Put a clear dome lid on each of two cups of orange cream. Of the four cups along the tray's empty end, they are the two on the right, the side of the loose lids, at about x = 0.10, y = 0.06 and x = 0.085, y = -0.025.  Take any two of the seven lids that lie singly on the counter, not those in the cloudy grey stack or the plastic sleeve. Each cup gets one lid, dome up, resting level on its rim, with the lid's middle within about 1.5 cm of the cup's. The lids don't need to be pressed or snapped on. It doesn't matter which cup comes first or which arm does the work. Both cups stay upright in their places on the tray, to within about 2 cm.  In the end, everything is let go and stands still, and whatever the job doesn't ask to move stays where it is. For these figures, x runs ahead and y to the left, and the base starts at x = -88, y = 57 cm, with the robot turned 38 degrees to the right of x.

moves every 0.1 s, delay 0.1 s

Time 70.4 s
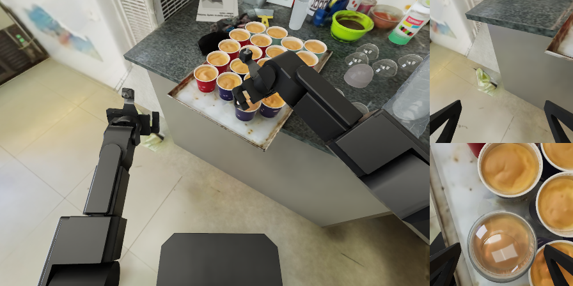C560 R528615355476591535583500556099e593579281 L439627352492552585599514501099e432607234

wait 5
R503488500
R505477501500501500500
R520464507502504501500
R536455513503506502500
R558464517503508501500e541471499
R566475518502509500500e544469495
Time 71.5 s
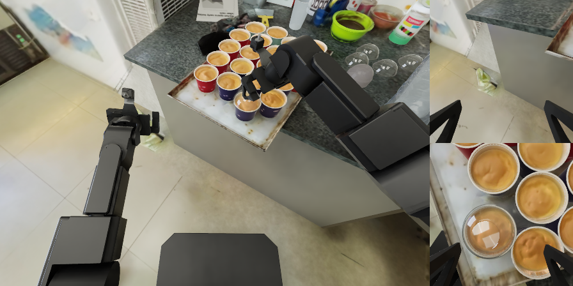C560 R543603358478591536587502549099e601574280 L439627352492552585599514501099e432607234

R573488517502509497500
R567496516501509500500
R569505515499511500500
R573509516499512500500
R572513515499511500500e523483490
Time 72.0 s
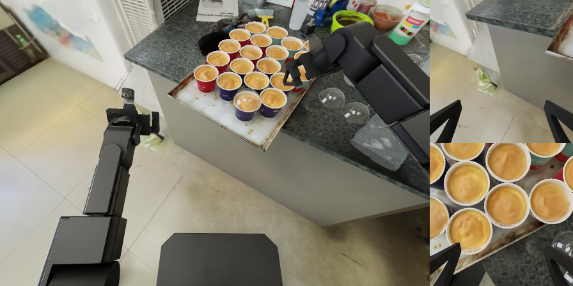C560 R571603364484590540592500538099e614566276 L439627352492552585599514501099e432607234

R572515515499511500500e519483493
R573519515499511499500
R569523515499512500500
R558526511498510500500
R550524509499508500500
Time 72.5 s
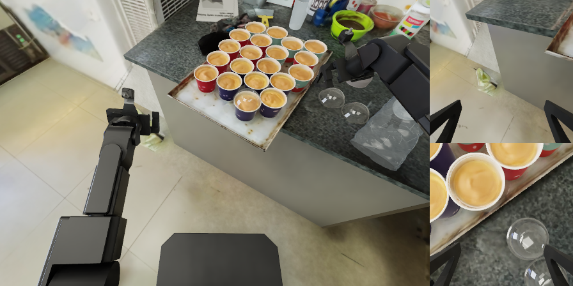C560 R602615371490590542597500524099e619561274 L439627352492552585599514501099e432607234

R532519505499505500500
R518516502499504500500
R505508501
R498502502
R494499503
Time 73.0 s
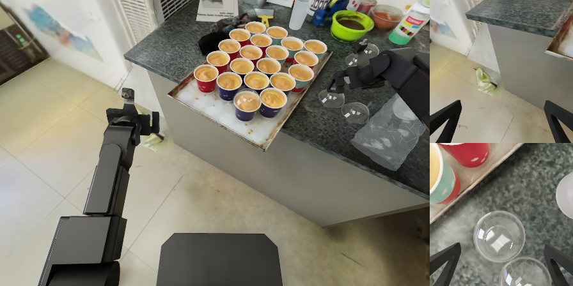C560 R611620371492591542598500518099e619560275 L439627352492552585599514501099e432607234

R494499502
R494498503
R494498503
R495498502
R498498502
R499498501
hold
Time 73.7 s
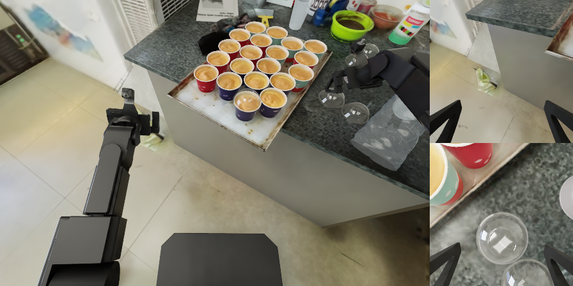C560 R609620372492590542598500519099e619560276 L439627352492552585599514501099e432607234

hold
hold
R500506500
R500513500
R500521499
R501525497
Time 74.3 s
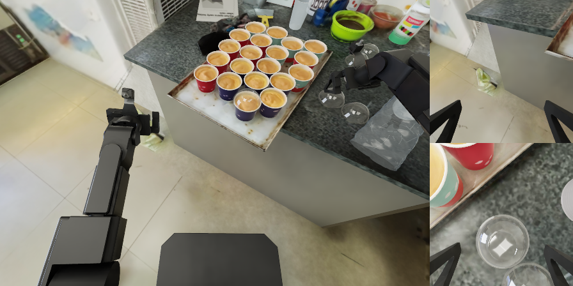C560 R609623373491590543598500520099e618561277 L439627352492552585599514501099e432607234

R502523497
R503520496
R503515496
R503511497
R502507498499500500495
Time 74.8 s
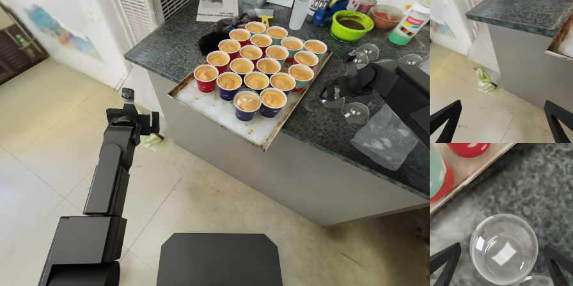C560 R609631372491590542598500520099e615562278 L439627352492552585599514501099e432607234

R502505498499500500495
R502501499499500500494
R502500499500501500494
R502500500500501500494
R501501499500500500494
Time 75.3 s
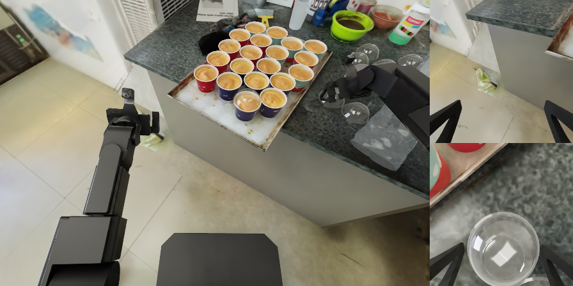C560 R609631372491590542598500519088e615562279 L439627352492552585599514501099e432607234

R501501499500500500494
R501501499500500500494
R501501499500500500494
R501501499500500500494
R501501499499500500494
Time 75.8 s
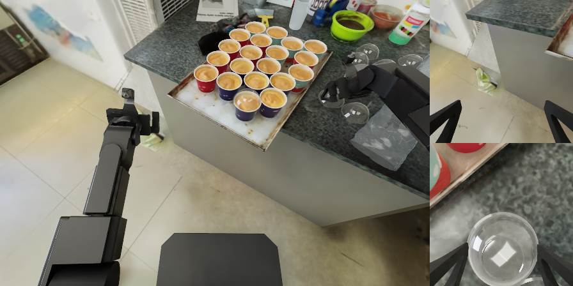C560 R609631372491590542598500520079e615562279 L439627352492552585599514501099e432607234

R501501499499500500495
R501500499500501500495
R501500499500501500507
hold
hold
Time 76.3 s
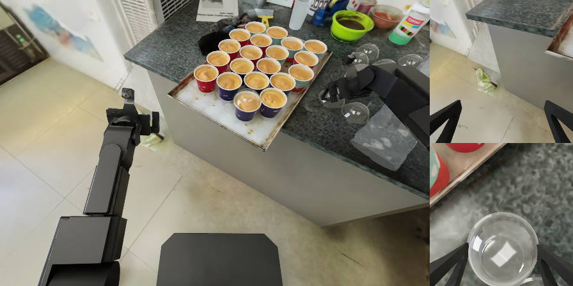C560 R609631372491590542598500519079e615562279 L439627352492552585599514501099e432607234

hold
R499488500500498500500
R498477499500497500500
R490460500502492500500
R485449498502488500500
R469448496503484500500
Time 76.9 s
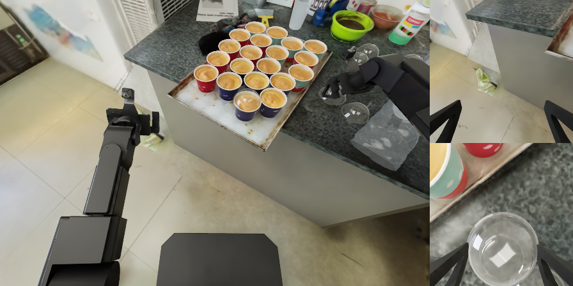C560 R604620369487592537595501531079e618560277 L439627352492552585599514501099e432607234

R456450495504481500500
R443457493504479501500
R441465491503479501500
R439475489503480501500
R436483489503480501500e487507509
